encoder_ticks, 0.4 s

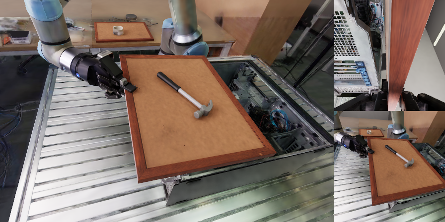R joints 9 -67 107 -41 -33 -88, 260 404 213, -66 75 1, 1 0 100, 17. Camera 301 744 508, -28 -63 -73, -95 29 12
2149,1281,3270,1582,1676,1043,17

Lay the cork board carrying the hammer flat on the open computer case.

2149,1288,3274,1572,1677,1041,0
